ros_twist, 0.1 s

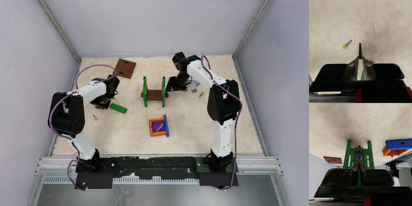R 387 -75 109, 0 26 -96, -100 0 0, 0. L 318 316 51, 9 63 -77, 99 -15 -2, 11. Camera -108 -19 862, 48 3 -88, 0 -100 -3

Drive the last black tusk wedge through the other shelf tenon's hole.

right_twist: {linear: {x: 0.000, y: 0.000, z: 0.000}, angular: {x: 0.00, y: 0.00, z: 0.00}}
right_gripper: {position: 0.000}
left_twist: {linear: {x: 0.000, y: 0.004, z: 0.000}, angular: {x: 0.00, y: 0.00, z: 0.00}}
left_gripper: {position: 0.000}
